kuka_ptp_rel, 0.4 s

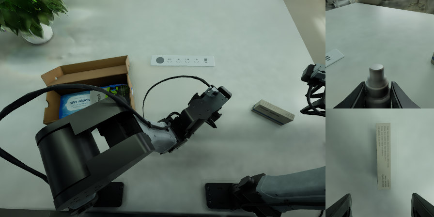R joints -44 103 92 -82 -14 -102, 256 -424 160, 12 21 -97, 85 -53 -1, 60. L joints -58 116 47 54 -13 2, 309 -180 99, 70 -67 -24, -70 -71 -8, 26. Camera 59 -2 572, 39 2 -92, 1 -100 -1

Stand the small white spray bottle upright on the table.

R: GRIP(59.6)
L: PTP_REL {A1 -4.22, A2 13.33, A3 10.17, A4 9.16, A5 -6.78, A6 1.00}
L: GRIP(20.8)
